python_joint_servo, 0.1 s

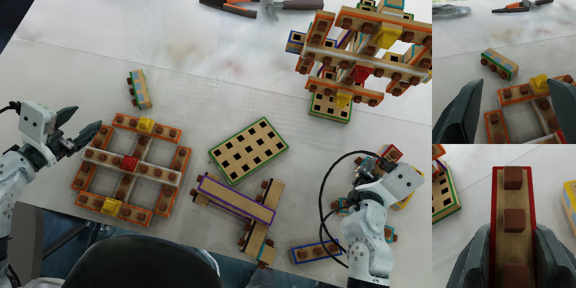R joints -15 -37 -4 -1 67 22 -34, 369 -309 58, 84 -30 -45, -44 -86 -27, 31. L joints 6 52 36 -22 -49 42 -28, 300 276 144, 90 -30 -31, -31 -95 1, 56. Camera 90 -33 687, 37 9 -92, 24 -97 0
right.servo_j([-0.259, -0.647, -0.062, -0.013, 1.166, 0.386, -0.592])
right.gripper.move(0.031)
left.servo_j([0.112, 0.900, 0.627, -0.389, -0.862, 0.730, -0.487])
left.gripper.move(0.056)

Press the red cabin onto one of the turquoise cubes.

right.servo_j([-0.275, -0.637, -0.044, 0.014, 1.146, 0.374, -0.583])
right.gripper.move(0.000)
left.gripper.move(0.055)
